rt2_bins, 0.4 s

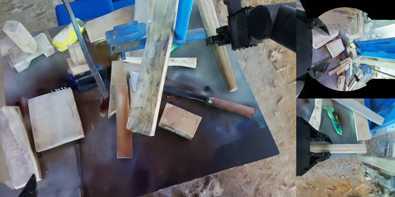R 655 -250 26, 42 6 -90, 9 -100 -2, 36. L 266 332 188, 78 -23 -58, -28 -96 0, 108. Camera 166 35 817, 36 -3 -93, -10 -100 0

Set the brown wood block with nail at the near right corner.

0 128 127 130 128 128 128 108 128 128 128 128 128 128 0
